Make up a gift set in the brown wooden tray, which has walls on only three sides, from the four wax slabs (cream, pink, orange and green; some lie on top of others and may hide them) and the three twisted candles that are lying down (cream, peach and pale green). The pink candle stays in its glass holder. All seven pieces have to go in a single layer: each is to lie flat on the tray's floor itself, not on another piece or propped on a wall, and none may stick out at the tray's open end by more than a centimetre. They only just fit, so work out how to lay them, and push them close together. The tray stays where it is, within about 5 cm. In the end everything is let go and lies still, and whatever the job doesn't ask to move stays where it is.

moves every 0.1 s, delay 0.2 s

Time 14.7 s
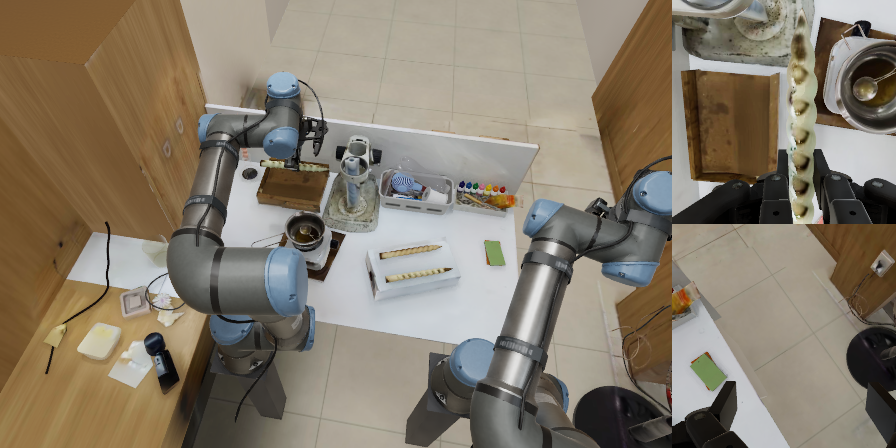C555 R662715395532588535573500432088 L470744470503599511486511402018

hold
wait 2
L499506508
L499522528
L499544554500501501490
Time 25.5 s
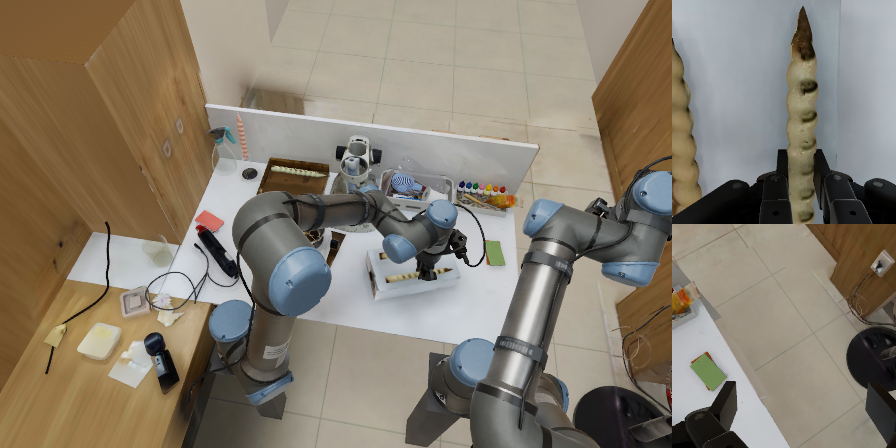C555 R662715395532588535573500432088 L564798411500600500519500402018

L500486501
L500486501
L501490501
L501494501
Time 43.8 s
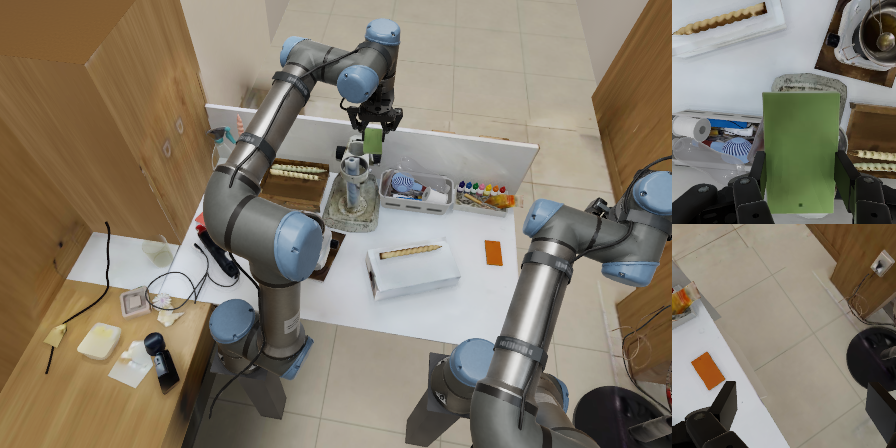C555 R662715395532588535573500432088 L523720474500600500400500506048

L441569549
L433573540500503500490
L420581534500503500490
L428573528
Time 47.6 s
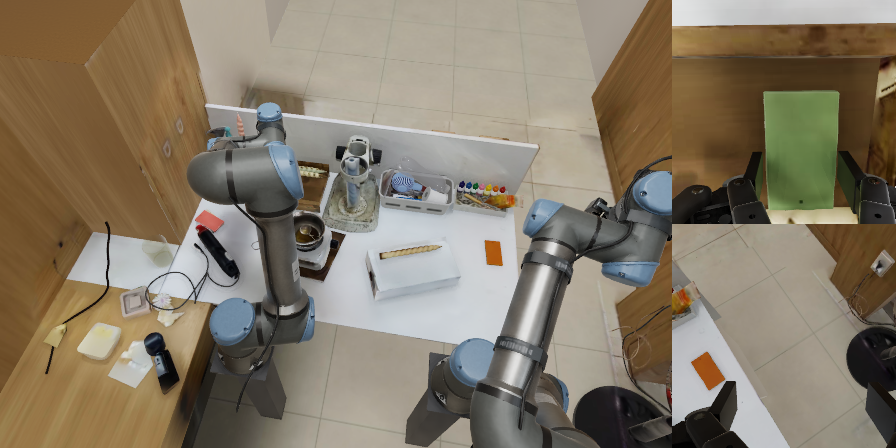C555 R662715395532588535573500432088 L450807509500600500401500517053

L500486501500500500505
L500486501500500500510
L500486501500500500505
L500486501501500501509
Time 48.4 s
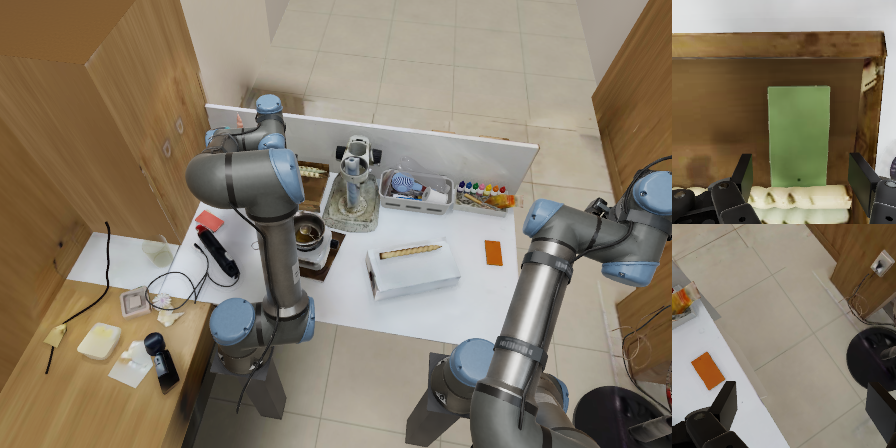C555 R662715395532588535573500432088 L450799509500600500401500517067

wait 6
L508492498
L529470492
L557439481
L580411465500499500500
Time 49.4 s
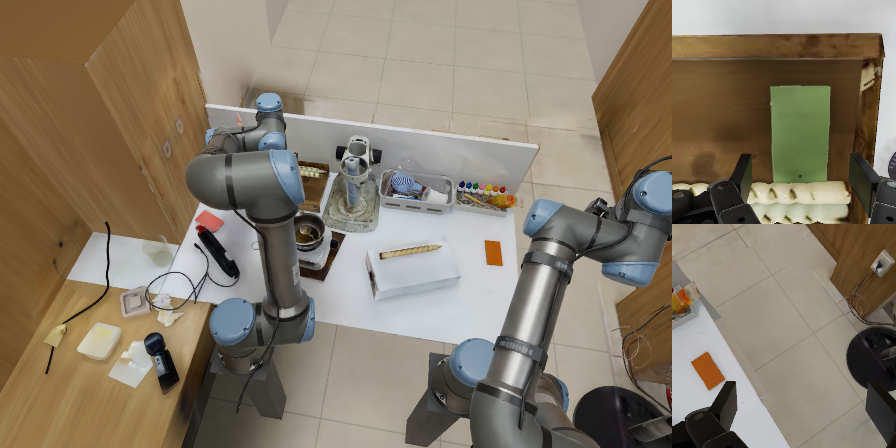C555 R662715395532588535573500432088 L452796509500600500401500517068

L590396447
L560430460
L555432451500499500500
L550433442
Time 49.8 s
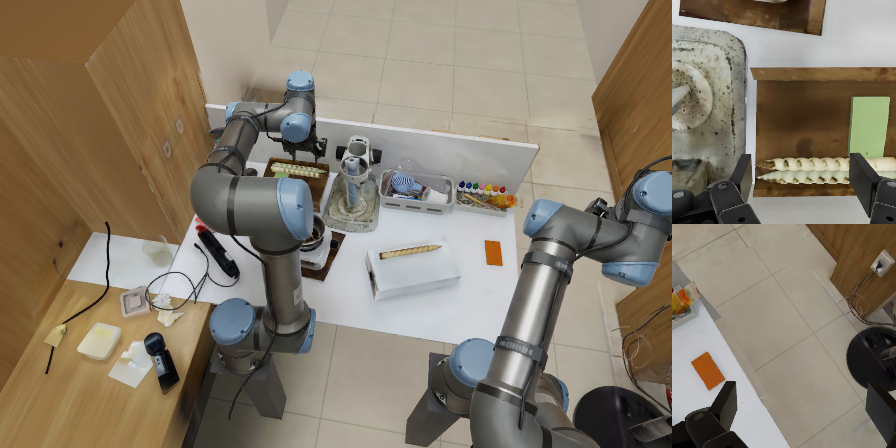C555 R662715395532588535573500432088 L479766496500600500401500516068

L557419428
L534448449501499500500
L515477476
L503494494
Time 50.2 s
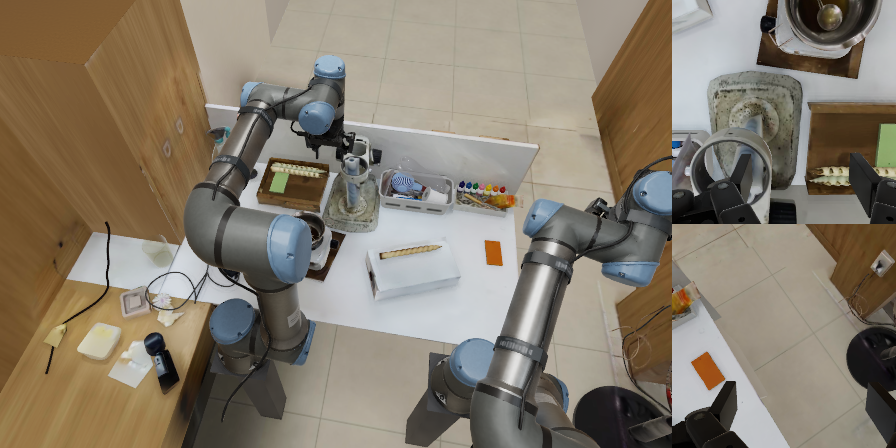C555 R662715395532588535573500432088 L497742475499600499401500515068

hold
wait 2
L505501504
L522505510
L548512519
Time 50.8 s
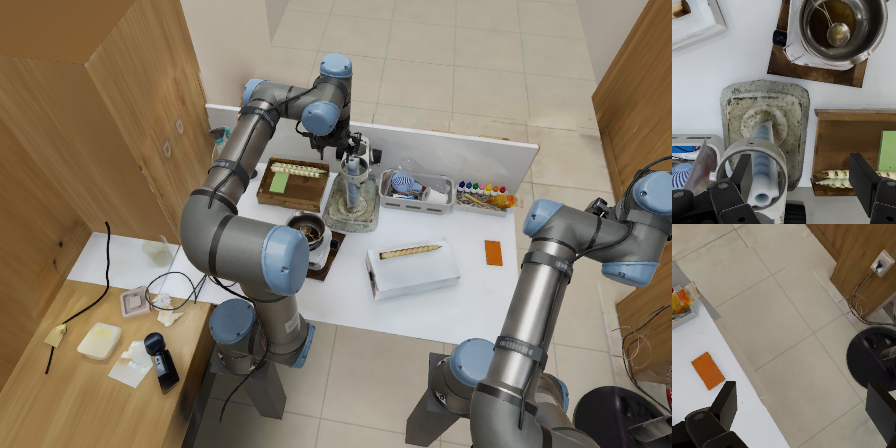C555 R662715395532588535573500432088 L499738471499600500401499514068

L576522524
L601532525500499500500
L623544517
L641557505499498500500
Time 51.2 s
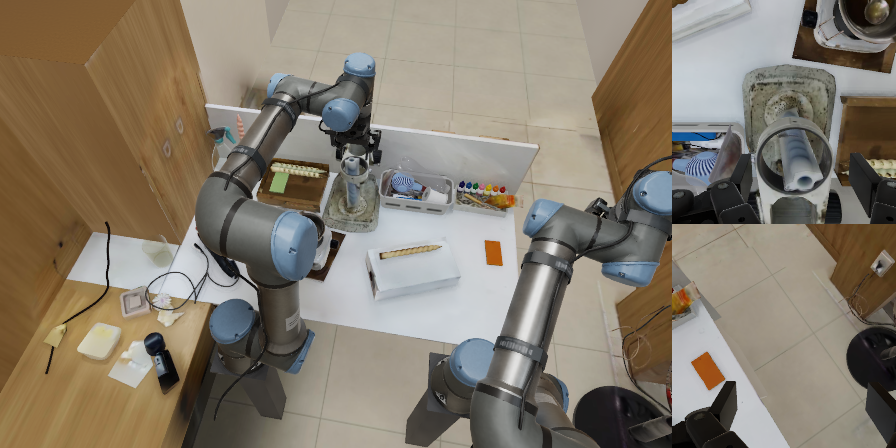C555 R662715395532588535573500432088 L518743478499600500401499514068

L595542498
L601550485
L612560470
L601554472
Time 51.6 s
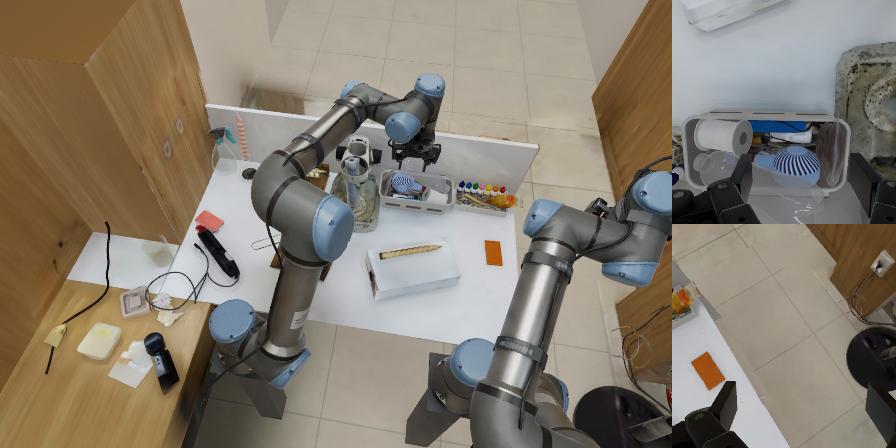C555 R662715395532588535573500432088 L559759480499600499401499512068

L593559461500499500500
L595565448
L585558453
L569554451
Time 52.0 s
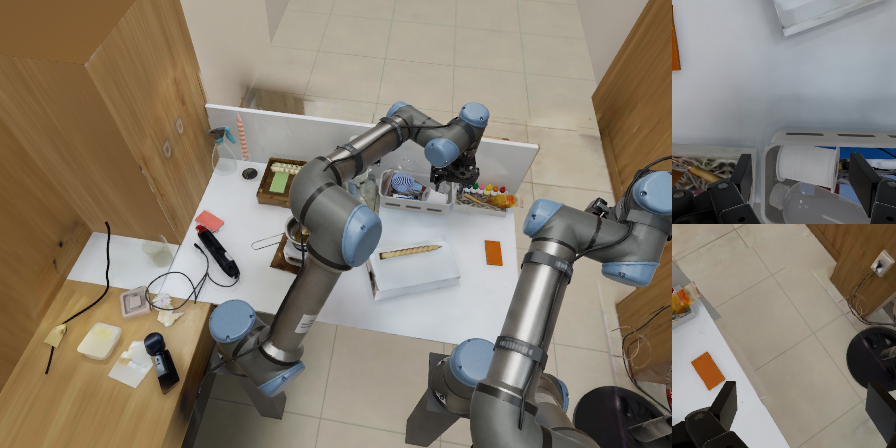C555 R662715395532588535573500432088 L595779469500600500401500512068

L561553449500499500500
L570561437
L541541458
L518519480
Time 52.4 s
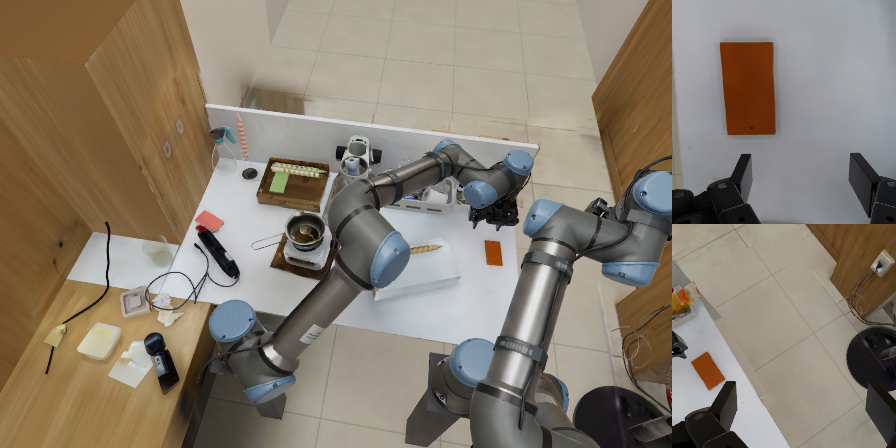C555 R662715395532588535573500432088 L623800449500600500401500511068

L504507495
L500502499
L500502499
L500502499
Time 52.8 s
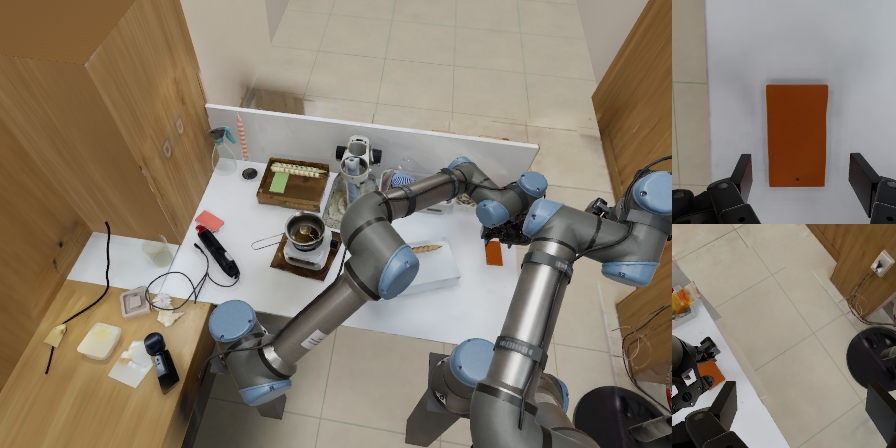C555 R662715395532588535573500432088 L630807442500600500401500511068

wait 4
L500503500
L500506500
L500508500
L500508500
L500508500
L500508500
L500508500
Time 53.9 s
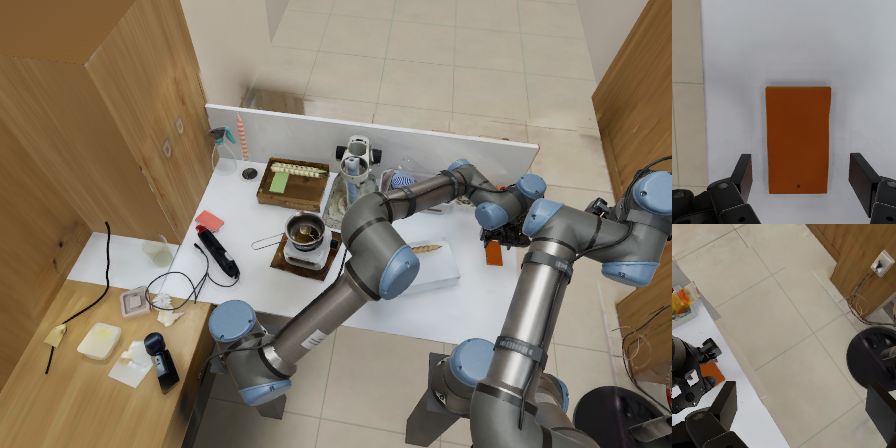C555 R662715395532588535573500432088 L630809442500600500401500511068

L500508500
L500509500
L500509500
L500508500
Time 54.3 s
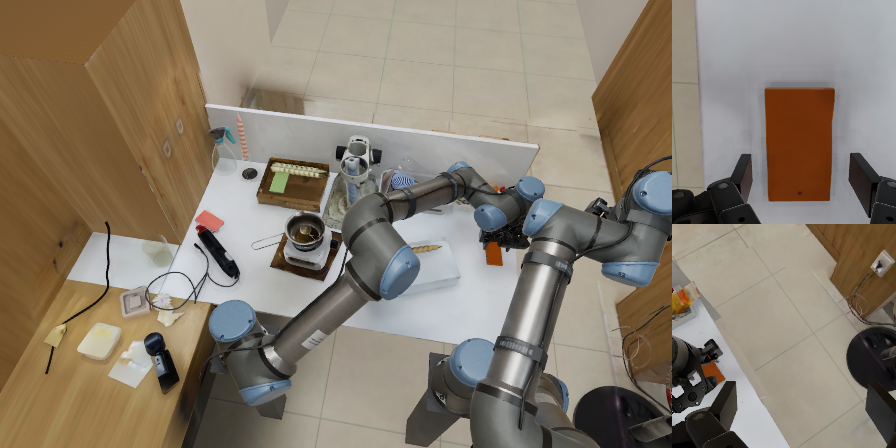C555 R662715395532588535573500432088 L630812442500600500401500511068

L500507500
L500507500
L500505500
L500504500
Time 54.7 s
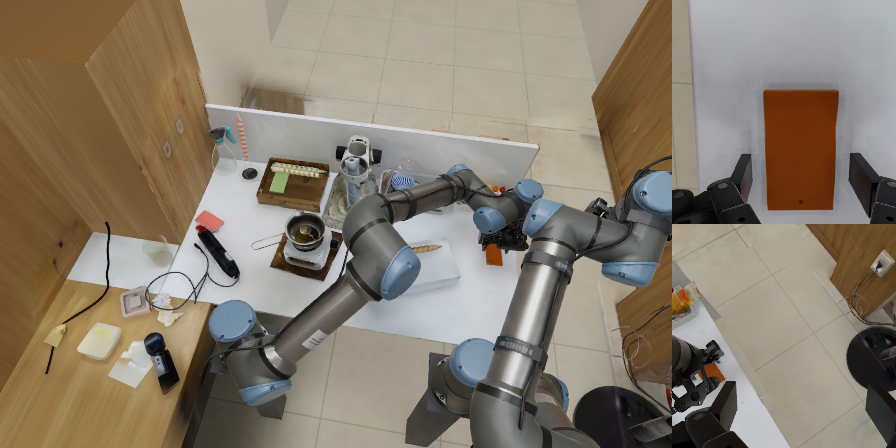C555 R662715395532588535573500432088 L631814442500600500401500511068

L500502499
L499501499
L499500500500500500460
L500499500500500500460
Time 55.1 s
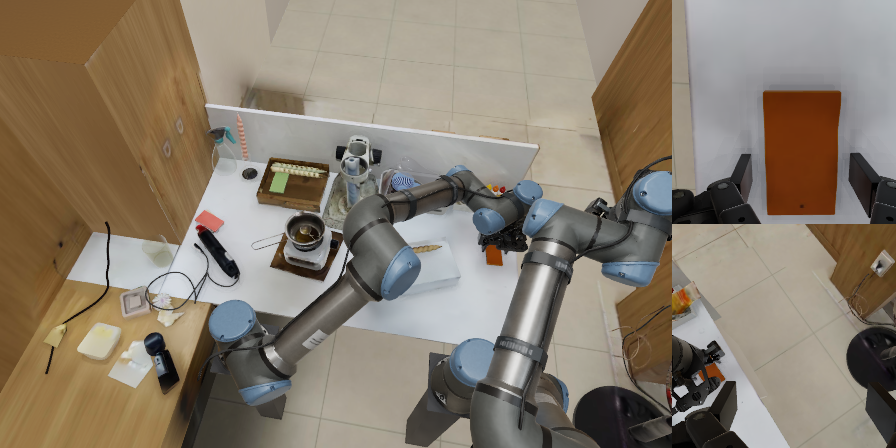C555 R662715395532588535573500432088 L631816442500600500401500511068

L501497501500500499460
L501498501500500500460
L501497501500500500460
L500498501500500500460
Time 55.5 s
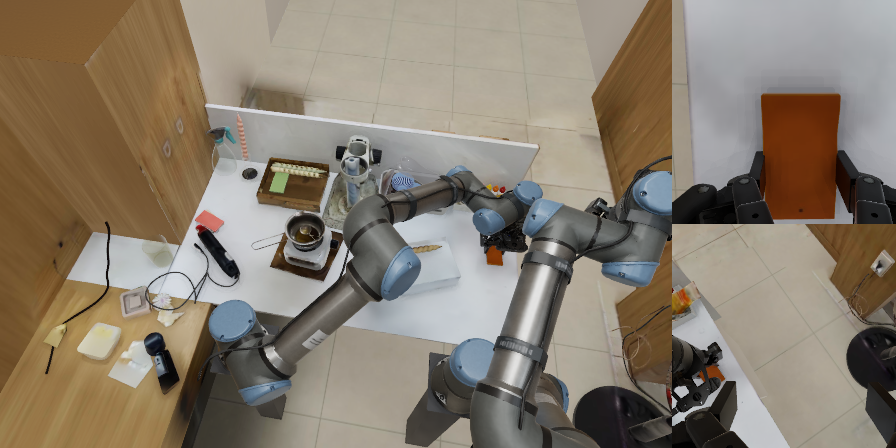C555 R662715395532588535573500432088 L630816441499600500401499511049

L500493500500500500460
L500489500
L500484500
L501482501
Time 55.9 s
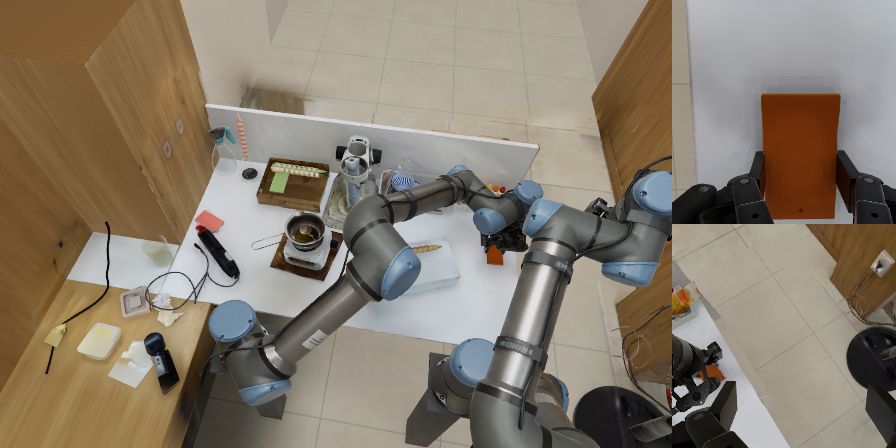C555 R662715395532588535573500432088 L630815441499600500401499511049

L500488501
L500493501
L500496501
L500497501
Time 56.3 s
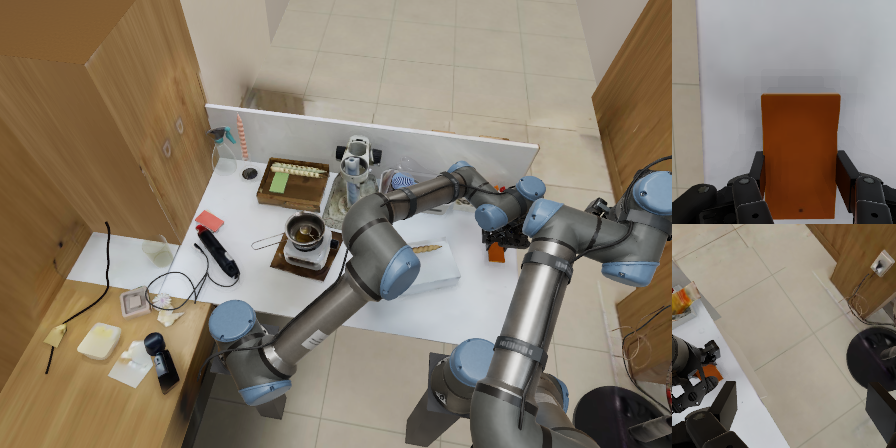C555 R662715395532588535573500432088 L631811441499600500401499511049

L501497501
L501497501
L500497501
L500498500
hold
L500497501
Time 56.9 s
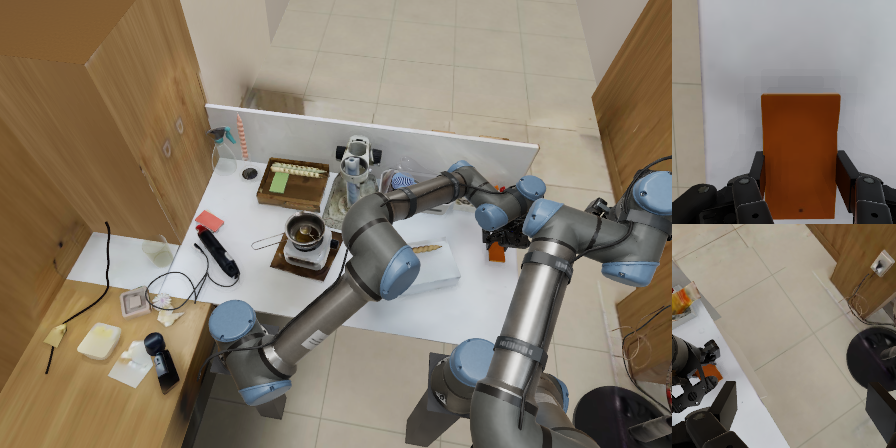C555 R662715395532588535573500432088 L631811441499600500401499511049

L500498500
L500498500
L501497501
L500497501
L496490505
L481473515
L461447529
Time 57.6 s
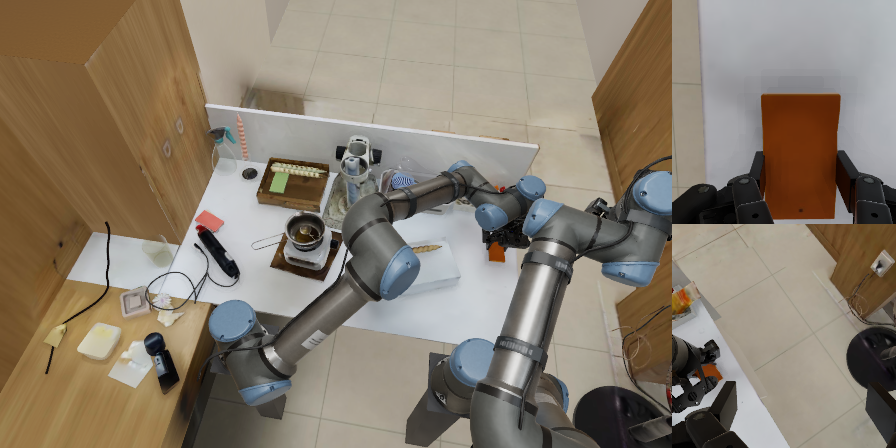C555 R662715395532588535573500432088 L631811441499600500401499511049

L438424540
L420410542
L405404539500501500490
L396405530
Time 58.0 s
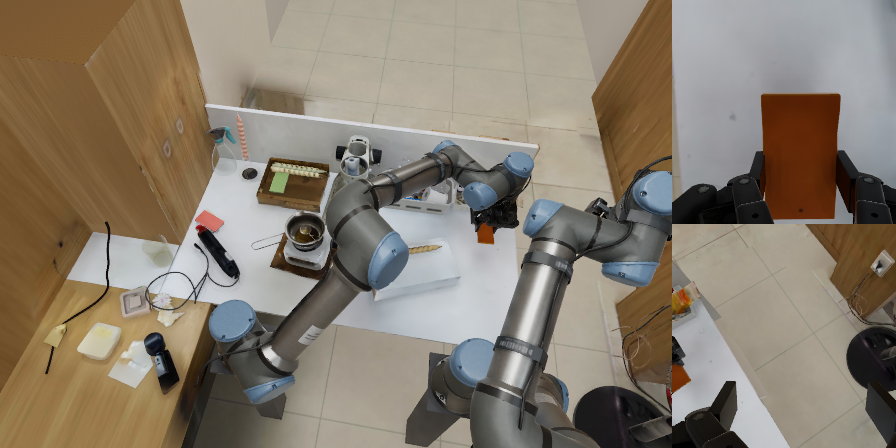C555 R662715395532588535573500432088 L615792451499600500401499511049

L394412519
L398424508
L411440500
L429455496500501499490
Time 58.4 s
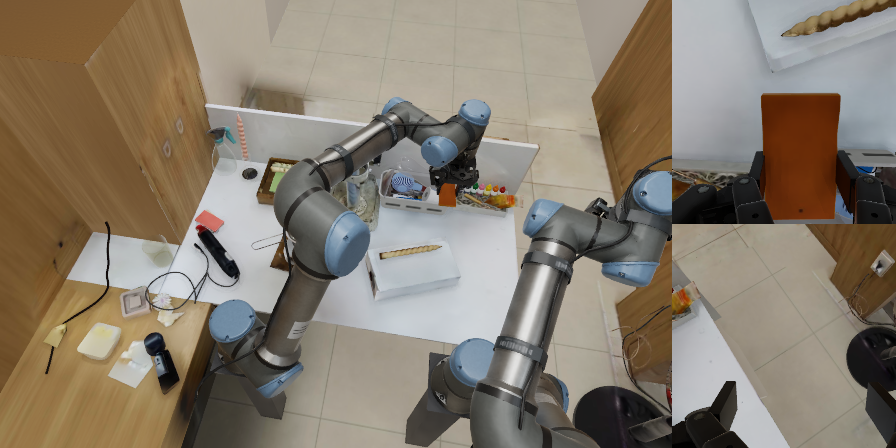C555 R662715395532588535573500432088 L579760461499600499401499512049

L455472496
L479488497
L495496499
hold
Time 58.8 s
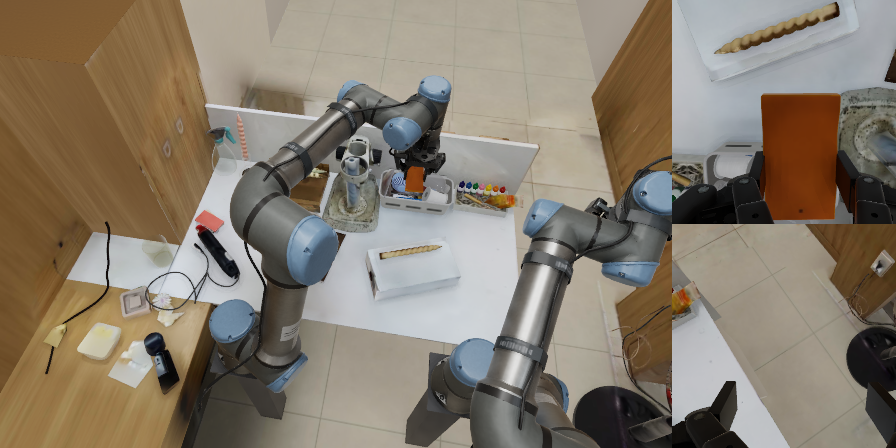C555 R662715395532588535573500432088 L556745460500600499401500513049

L499498500
hold
hold
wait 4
L485501506
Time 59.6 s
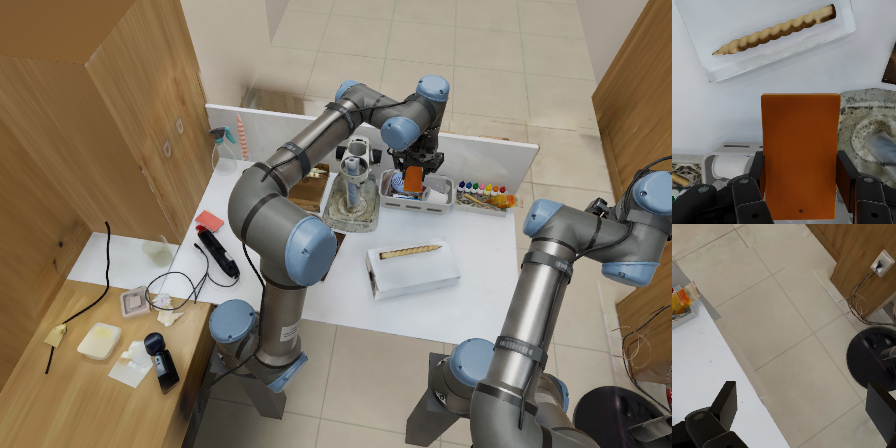C555 R662715395532588535573500432088 L555744460500600499401500513049

L447504518
L398510528500501500490
L363516525500502500490
L356522512
L376524497501502500490
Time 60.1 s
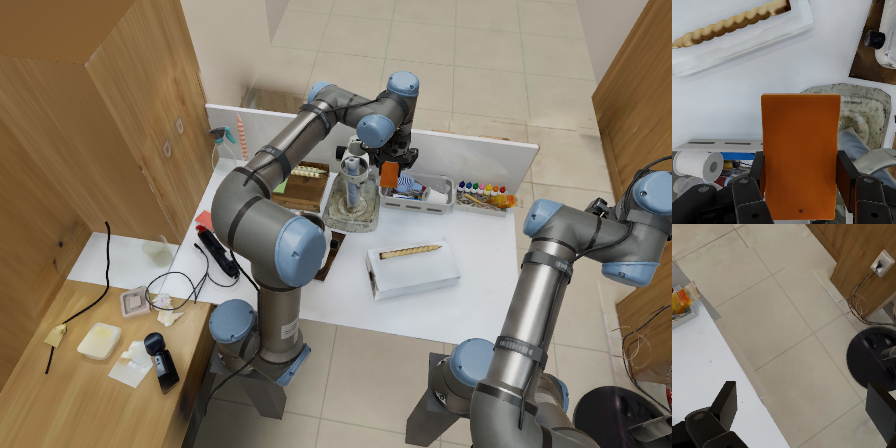C555 R662715395532588535573500432088 L532747466500600499401500513049

L418519492
L463510494
L491503499
hold
